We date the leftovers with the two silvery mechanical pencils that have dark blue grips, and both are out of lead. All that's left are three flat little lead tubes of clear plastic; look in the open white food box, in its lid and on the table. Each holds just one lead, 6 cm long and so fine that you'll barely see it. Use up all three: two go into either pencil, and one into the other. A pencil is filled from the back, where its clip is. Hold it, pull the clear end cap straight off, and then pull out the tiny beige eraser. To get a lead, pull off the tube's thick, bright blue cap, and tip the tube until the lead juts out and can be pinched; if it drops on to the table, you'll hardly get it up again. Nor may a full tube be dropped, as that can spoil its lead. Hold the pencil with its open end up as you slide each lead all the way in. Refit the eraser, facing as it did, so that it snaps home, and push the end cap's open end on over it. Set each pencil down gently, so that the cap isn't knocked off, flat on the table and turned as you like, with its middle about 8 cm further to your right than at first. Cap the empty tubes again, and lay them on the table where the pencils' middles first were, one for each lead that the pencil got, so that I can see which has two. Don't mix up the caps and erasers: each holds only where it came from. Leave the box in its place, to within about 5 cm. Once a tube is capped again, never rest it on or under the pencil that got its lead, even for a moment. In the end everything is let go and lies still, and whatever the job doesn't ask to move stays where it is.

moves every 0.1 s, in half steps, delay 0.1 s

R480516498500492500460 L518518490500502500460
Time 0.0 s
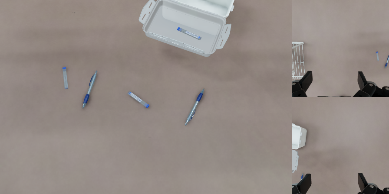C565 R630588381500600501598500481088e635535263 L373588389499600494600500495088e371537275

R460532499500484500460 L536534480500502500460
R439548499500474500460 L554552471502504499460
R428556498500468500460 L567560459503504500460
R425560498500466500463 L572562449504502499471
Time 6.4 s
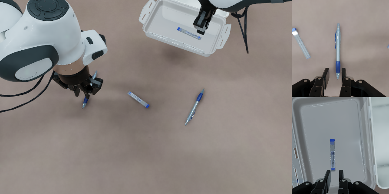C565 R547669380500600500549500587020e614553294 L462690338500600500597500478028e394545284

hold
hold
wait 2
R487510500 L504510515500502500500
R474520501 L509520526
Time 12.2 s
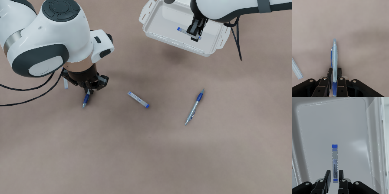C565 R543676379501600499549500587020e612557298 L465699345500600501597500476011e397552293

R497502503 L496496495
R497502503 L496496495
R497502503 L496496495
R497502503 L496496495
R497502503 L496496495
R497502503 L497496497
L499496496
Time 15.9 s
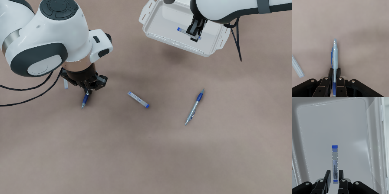C565 R543677379500600500549500587017e612557298 L464698345500600500597500476009e397551292

R498500501500500500495
hold
hold
hold
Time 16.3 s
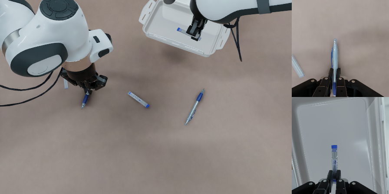C565 R543677379500600500549500587010e612557298 L464698345500600500597500476009e397551292

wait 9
R500472500
R500446500
R500412494498502501500
R501384483497504500500
R494380453497518500500
R487388422496530501500
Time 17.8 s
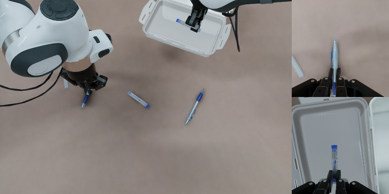C565 R542668382500600501550498587010e612555296 L464698345500600500597500476009e397551292

R478424396494540502500
R475458380494546502500
R486484394494536502500
R491496393494538502500
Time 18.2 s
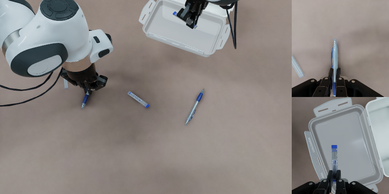C565 R536657373501600502565498576010e612550289 L464698345500600500597500476009e397551292

R489498394495542504500
R496496412495536504500
R491492406497536503500
R488490398498540504500
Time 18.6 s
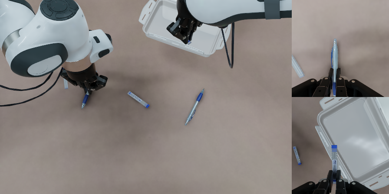C565 R532658362502600501578498563010e611547284 L464698345500600500597500476009e397551292

R491490411498534504500
R490494404498538504500
R490498398497542505500
R496498412497536505500
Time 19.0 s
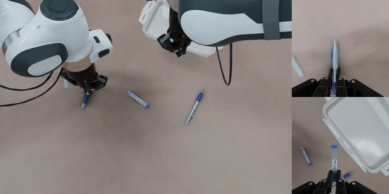C565 R528658352502600501588498547010e611545280 L464698345500600500597500476009e397551292

R495510407498536504500
R494520406498538504500
R496522414498536504500
R496532412497536503500
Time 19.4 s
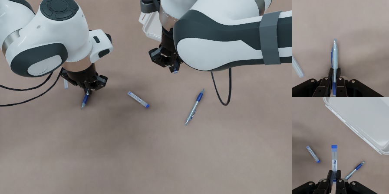C565 R523662341501600501595499530010e610544276 L464698345500600500597500476009e397551292

R496538414497536503500
R497544416497536503500
R494552416498536504500
R493558417498538504500
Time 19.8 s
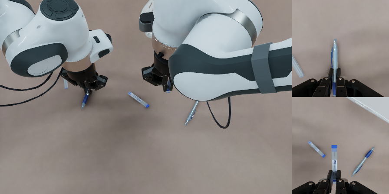C565 R520668331501600500599499513010e608544274 L464698345500600500597500476009e397551292

R493564420498538501500
R499550443498526501500
R500556450500524500500
R501562457500524500500
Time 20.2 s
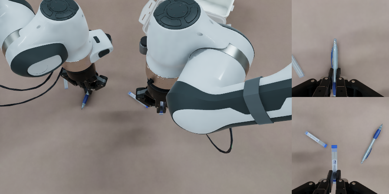C565 R516676319500600499600500496010e605545273 L464698345500600500597500476009e397551292

R502564462502524499500
R505572469502518499500
R509570479502512499500
R514554491500506500500
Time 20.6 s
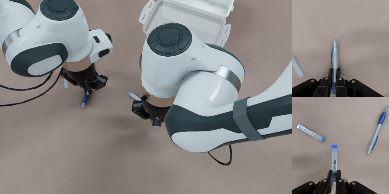C565 R514685314500600500599500486010e601548275 L464698345500600500597500476009e397551292

R517548499
R517538501
R517534501
R516526500
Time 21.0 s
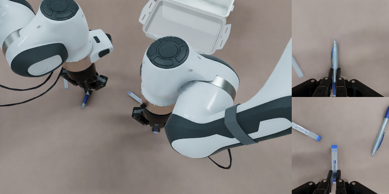C565 R514693313499600499599500484010e598551278 L464698345500600500597500476009e397551293

R514520498
R513518500
R513514500
R513512500
